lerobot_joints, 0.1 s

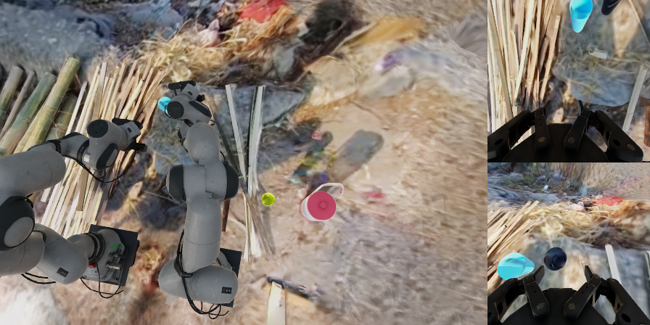R joints 1 55 18 -85 -68 167 51, 780 14 254, 57 11 -81, 29 -95 7, 89. L joints -23 6 15 -149 5 160 -14, 460 202 286, 10 5 -99, 2 -100 -5, 64. Camera 201 -361 1450, 23 4 -97, 17 -98 0
{"right_j1.pos": 0.7, "right_j2.pos": 54.9, "right_j3.pos": 18.0, "right_j4.pos": -85.1, "right_j5.pos": -67.8, "right_j6.pos": 166.9, "right_j7.pos": 51.4, "right_grip.pos": 100, "left_j1.pos": -22.8, "left_j2.pos": 6.1, "left_j3.pos": 15.4, "left_j4.pos": -149.0, "left_j5.pos": 5.4, "left_j6.pos": 159.5, "left_j7.pos": -13.9, "left_grip.pos": 72}

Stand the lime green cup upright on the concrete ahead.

{"right_j1.pos": -1.4, "right_j2.pos": 45.2, "right_j3.pos": 16.2, "right_j4.pos": -99.3, "right_j5.pos": -69.4, "right_j6.pos": 169.3, "right_j7.pos": 56.4, "right_grip.pos": 100, "left_j1.pos": -22.8, "left_j2.pos": 6.1, "left_j3.pos": 15.4, "left_j4.pos": -149.0, "left_j5.pos": 5.4, "left_j6.pos": 159.5, "left_j7.pos": -13.9, "left_grip.pos": 72}
